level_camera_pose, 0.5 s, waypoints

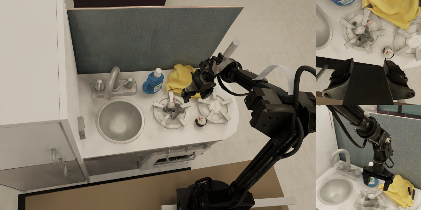R 238 611 322, -3 100 -6, 95 5 32, 56. Camera 765, 19 89 41, 98 -21 0
R560653330497600494595505532056

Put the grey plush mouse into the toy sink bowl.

R554673332500600499589500546056
